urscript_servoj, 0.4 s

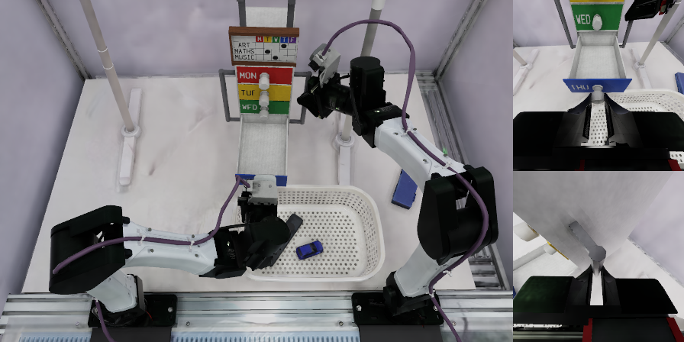R joints 15 94 72 2 -31 -14, 450 -102 238, 64 70 -31, 75 -66 5, 13. L joints -77 90 43 27 -72 -19, 235 4 171, 99 -6 -11, -6 -100 0, 22. Camera -175 0 944, 51 2 -86, 0 -100 -2
servoj([0.2682, 1.6470, 1.2549, 0.0264, -0.5405, -0.2490]) # right
rq_move(219) # right
servoj([-1.3424, 1.5647, 0.7448, 0.4660, -1.2630, -0.3374]) # left
rq_move(192) # left

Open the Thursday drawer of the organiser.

servoj([0.2689, 1.6528, 1.2477, 0.0501, -0.5478, -0.2528]) # right
rq_move(255) # right
servoj([-1.3599, 1.5449, 0.7134, 0.4529, -1.2606, -0.3567]) # left
rq_move(255) # left
